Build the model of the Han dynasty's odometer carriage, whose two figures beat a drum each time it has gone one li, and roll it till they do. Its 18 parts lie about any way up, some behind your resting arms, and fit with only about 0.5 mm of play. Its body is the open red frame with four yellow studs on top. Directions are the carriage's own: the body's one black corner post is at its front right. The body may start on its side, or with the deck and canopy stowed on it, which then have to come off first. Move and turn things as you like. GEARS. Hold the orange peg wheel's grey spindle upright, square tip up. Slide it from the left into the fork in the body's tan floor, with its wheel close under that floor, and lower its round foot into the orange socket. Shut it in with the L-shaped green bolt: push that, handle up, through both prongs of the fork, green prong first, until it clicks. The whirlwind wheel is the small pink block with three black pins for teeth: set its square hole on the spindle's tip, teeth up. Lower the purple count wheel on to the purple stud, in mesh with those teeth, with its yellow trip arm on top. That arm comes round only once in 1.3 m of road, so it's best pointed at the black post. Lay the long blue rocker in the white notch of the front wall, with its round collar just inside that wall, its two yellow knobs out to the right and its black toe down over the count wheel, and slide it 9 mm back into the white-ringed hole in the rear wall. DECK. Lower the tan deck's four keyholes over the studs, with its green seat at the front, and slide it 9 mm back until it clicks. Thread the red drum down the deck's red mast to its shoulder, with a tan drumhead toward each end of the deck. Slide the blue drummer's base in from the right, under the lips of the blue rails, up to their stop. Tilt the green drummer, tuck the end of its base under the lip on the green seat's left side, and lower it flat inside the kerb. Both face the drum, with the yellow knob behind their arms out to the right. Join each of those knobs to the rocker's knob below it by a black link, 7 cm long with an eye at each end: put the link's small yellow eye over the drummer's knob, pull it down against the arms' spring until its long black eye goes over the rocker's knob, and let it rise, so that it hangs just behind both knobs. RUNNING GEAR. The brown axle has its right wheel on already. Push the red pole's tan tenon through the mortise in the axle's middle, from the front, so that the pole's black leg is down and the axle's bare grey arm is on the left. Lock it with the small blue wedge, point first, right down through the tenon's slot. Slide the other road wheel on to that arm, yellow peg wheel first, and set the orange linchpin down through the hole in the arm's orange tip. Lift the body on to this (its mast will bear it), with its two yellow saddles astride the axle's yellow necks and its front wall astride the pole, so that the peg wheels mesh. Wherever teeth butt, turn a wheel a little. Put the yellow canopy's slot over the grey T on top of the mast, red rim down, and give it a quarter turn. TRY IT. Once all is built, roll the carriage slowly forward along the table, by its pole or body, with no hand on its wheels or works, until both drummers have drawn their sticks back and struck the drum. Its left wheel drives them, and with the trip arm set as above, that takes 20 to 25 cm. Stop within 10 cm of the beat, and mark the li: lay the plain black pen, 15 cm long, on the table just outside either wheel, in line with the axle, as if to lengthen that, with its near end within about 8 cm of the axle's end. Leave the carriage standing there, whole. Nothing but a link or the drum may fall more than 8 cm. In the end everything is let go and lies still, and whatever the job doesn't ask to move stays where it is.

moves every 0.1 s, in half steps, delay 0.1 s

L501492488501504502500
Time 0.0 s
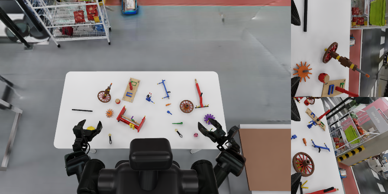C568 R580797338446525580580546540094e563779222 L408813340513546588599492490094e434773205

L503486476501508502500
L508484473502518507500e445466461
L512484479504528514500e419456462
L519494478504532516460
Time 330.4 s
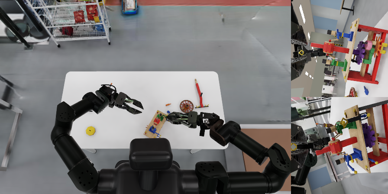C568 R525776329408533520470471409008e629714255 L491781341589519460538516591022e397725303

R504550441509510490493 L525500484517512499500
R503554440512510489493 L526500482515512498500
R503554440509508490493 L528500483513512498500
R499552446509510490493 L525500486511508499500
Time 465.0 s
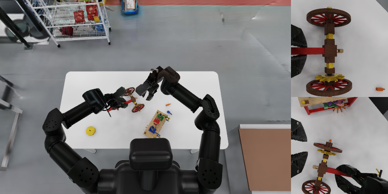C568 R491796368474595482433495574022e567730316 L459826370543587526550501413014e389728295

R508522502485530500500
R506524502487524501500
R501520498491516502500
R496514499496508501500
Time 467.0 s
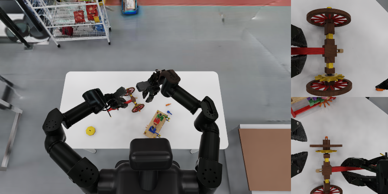C568 R491804368468592479450503587022e566734315 L459826370543587526550501413014e389728295

R490540491
R494528492
R495524494
R495524496
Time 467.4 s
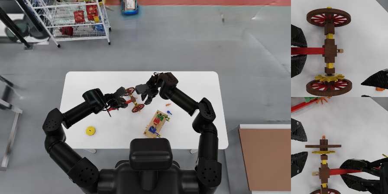C568 R489810366468592479450503587022e565736314 L459826370543587526550501413014e389728295

R494526492
R497516495
R497512497
R499512498
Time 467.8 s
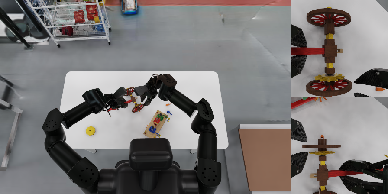C568 R488813365468592479450503587022e563738314 L459826370543587526550501413014e389728295

R497516495
R499514498
R497512497
R497512497
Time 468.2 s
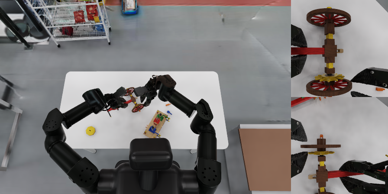C568 R487815365468592479450503587022e563739314 L459826370543587526550501413014e389728295

R499510498501500498479
R501506498501500498479
R502502499501500498486
R501502498501500498494
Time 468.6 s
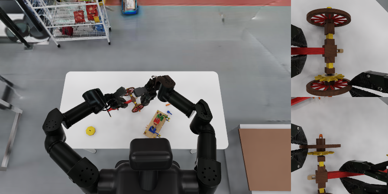C568 R487817365468592479451503587007e562739313 L459826370543587526550501413014e389728295

R501502498500500500494
R502502501500498500494
hold
hold
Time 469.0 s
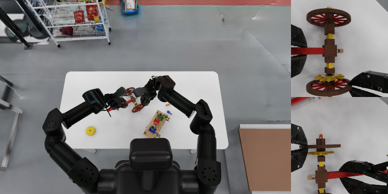C568 R487817365468593479450503587007e562739313 L459826370543587526550501413014e389728295

hold
hold
R501500498500502500494
R501500498502504501494
R499500502
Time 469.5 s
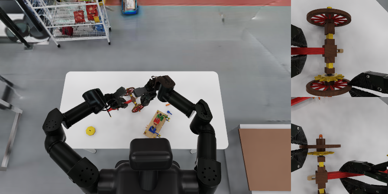C568 R487817364469593479451503587007e562739313 L459826370543587526550501413014e389728295

R499500504
R498500506
R496498507
R496498507
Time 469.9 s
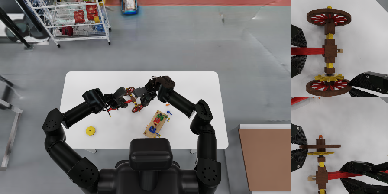C568 R487817365468593479451503587007e562739313 L459826370543587526550502413014e389728295

R497498510
R498498508
R498496506
R498496506
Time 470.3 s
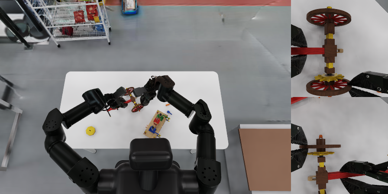C568 R487817365469593479451503587007e561739313 L459826370542587526550502413014e389728295

R498496506
R498496506
R498498506
hold
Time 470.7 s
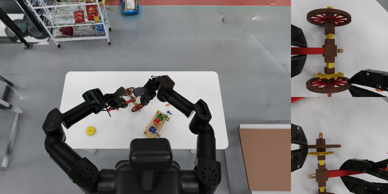C568 R486817365468593480451503587007e561739313 L459826370543587526550501413014e389728295

hold
R499498502500500500514
R499498502500500500511
R500500500500500500509
R501502496 L496502501
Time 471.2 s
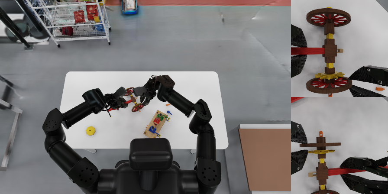C568 R486817366468593480452502588015e561739314 L460826370543587526549501413014e389728295

R501502496 L496502501
L496502501
hold
R504494499 L498500501500500500514
R506486502 L498500501500500500514
R509474505 L494494498500500500512
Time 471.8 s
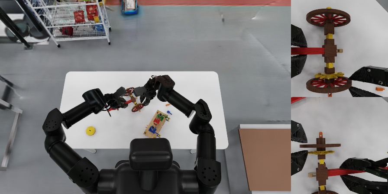C568 R487816366468593480452503587016e562739314 L459826370543586526549501413018e388727295

R510464509 L491486495500500500505
R513454512 L488474492
R515448513 L486468492
R510466509 L485472494
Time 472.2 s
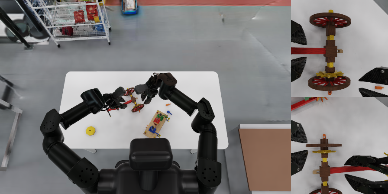C568 R489810367469593480452503587016e564736314 L458823369543586526549501413026e387726294

R501486504 L489480495
R498498499 L493486494
L493486494
L493486494
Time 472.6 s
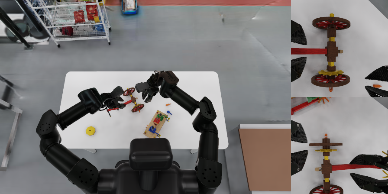C568 R490807368468593480452502588016e565735315 L456819368543586526549502413026e384724292

L493486496
L495488496
L495492496
L499498498
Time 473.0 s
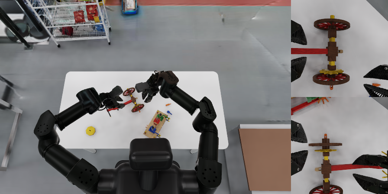C568 R490807368468593480452502588016e565735315 L455816368543586526549502413026e383723291

hold
hold
R508484502502496501500
R517470505502490501500
R527466506506480500500
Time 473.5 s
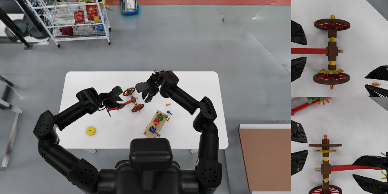C568 R491805368469593479449502586016e566734315 L455816367543586526549502413026e383722290

R532470505508472500500
R537478502509466498500
R539488501509464498500
R540494499509464498500
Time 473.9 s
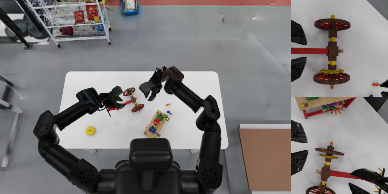C568 R496799368473594478432498573016e568731316 L455816367543586526549501413026e383722290

R542498498509464498500
R541502495509464498500
R541504495509464498500
R539508495509464498500
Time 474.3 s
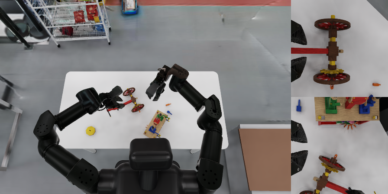C568 R504798366480595477413493548016e570728316 L454816367543586526549501413026e383722290

R539508495509464498500e505482504
R538510492509464498500e503482505
R538510492511464499500
R538514492509464498500
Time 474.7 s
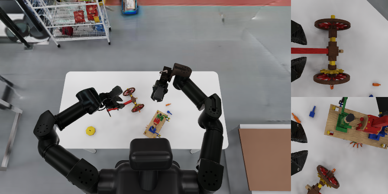C568 R510799364485597478404491526016e569726317 L454816367543586526549501413026e383722290

R538514492509464498500
R536514492509464498500
R534514491508464500500
R534516491508464500500
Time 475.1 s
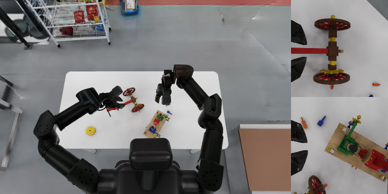C568 R518802362491598482400491498016e569726317 L455816367543586526549501413026e383722290

R532516490509462498500
R530518490509462498500
R528516489508464500500
R529520487508464502500
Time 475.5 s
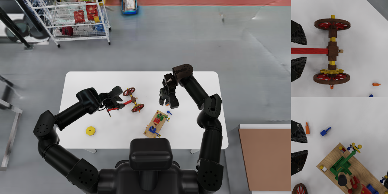C568 R525805360497599487405493470016e568726317 L455816367543586526549501413026e383722290

R529522487508464502500
R527522487508464502500e532474499
R530520490509462498500
R537522494512460495500
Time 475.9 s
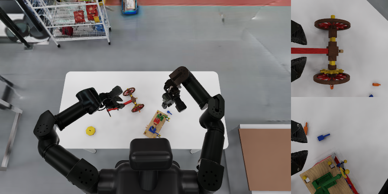C568 R530810358498600491416493446016e572725316 L455816367543586526549501413026e383722290

R532528490509460498500
R519518493504476499500
R513516491504482499500
R513520491504480499500e524482495
